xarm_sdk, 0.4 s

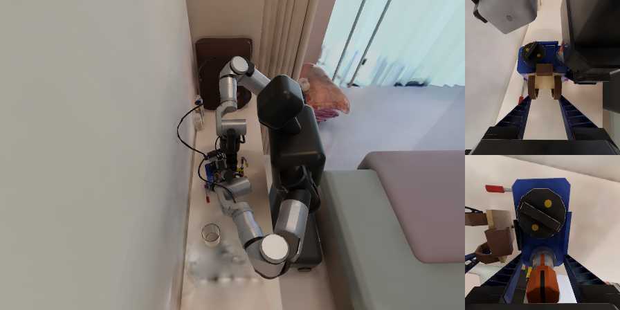R 252 -27 128, 8 2 -100, 24 -97 0, 76. L 281 73 146, 16 -62 -77, -97 -25 0, 58. Camera 231 654 1118, 1 -61 -79, -100 -1 0
right.set_servo_cartesian([252.3, -26.8, 127.8, 180.0, -4.7, 13.7])
right.set_gripper_position(625)
left.set_servo_cartesian([281.2, 73.2, 146.5, 179.8, -39.8, -75.2])
left.set_gripper_position(475)

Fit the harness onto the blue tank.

right.set_gripper_position(283)
left.set_servo_cartesian([281.2, 65.8, 143.2, 179.8, -40.2, -76.3])
left.set_gripper_position(139)
